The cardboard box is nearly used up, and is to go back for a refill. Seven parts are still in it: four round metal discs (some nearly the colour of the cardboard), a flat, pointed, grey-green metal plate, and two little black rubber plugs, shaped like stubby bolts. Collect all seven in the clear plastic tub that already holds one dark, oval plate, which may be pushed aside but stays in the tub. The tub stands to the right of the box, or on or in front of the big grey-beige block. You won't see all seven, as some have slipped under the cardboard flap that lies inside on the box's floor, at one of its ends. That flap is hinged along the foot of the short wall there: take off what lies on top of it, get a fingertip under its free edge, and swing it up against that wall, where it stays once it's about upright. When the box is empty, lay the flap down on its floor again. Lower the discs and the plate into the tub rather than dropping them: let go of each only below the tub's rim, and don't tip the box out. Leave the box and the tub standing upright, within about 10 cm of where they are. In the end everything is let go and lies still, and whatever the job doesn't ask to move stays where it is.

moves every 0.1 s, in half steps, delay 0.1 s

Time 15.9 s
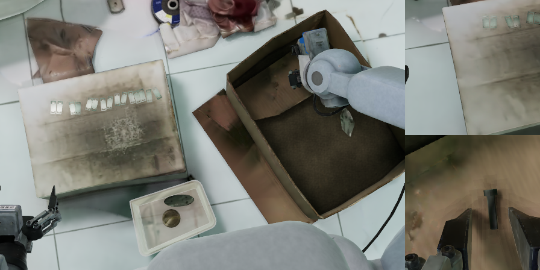C580 R556853345493597524598502522022e617722286 L418795279500556583600500500101e434710137

R504500501500500500484
R502500500500500500495
R502500500500502500495
R502500500500502500495
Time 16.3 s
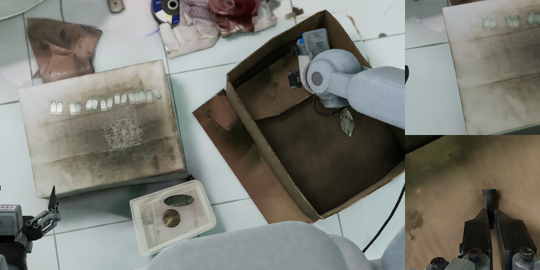C580 R556854345493597524598502522006e617722286 L418795279500556583600500500101e434710137

R500486500
R499474496
R483446483
R466424472500496502495
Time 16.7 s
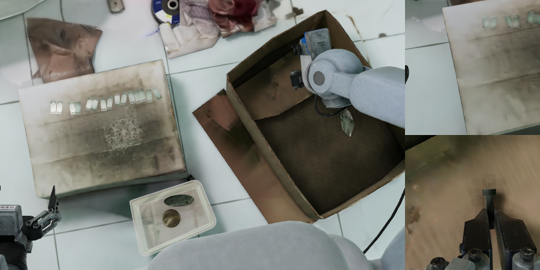C580 R557851344494597524598501520006e619721285 L418795279500556583600500500101e434710137

R445400454498492502495
R437388442498492502495
R427386432498490502495
R426388426498490502495
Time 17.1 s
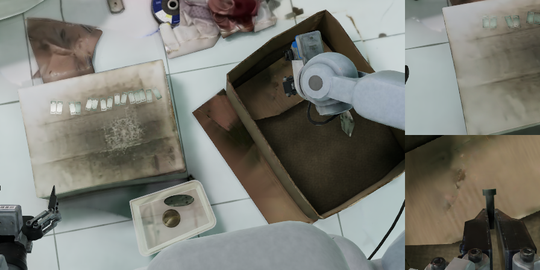C580 R548830332495598521597499524006e624715284 L418795279500556583600500500101e434710137

R419406419497488504495
R417422415497488504495
R415462406496488501495
R406490400496488501495
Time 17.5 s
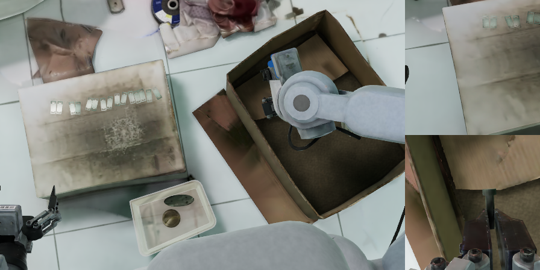C580 R534815317494598520595500530006e622716285 L418795279500556583600500500101e434710137

R410524389494488499495
R410540385494486499495
R412552385494486499495
R418558390494488499495
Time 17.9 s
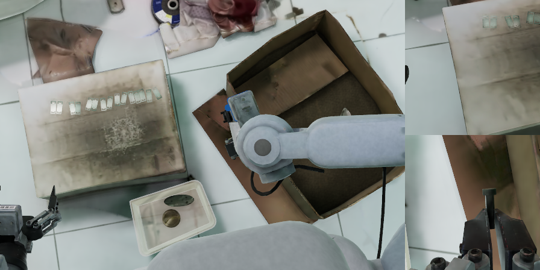C580 R518820299494598517593500537006e611726288 L418795279500556583600500500101e434710137

R421562393492490499495
R423562395492490499495
R422566399494492497495
R426570400496492497495
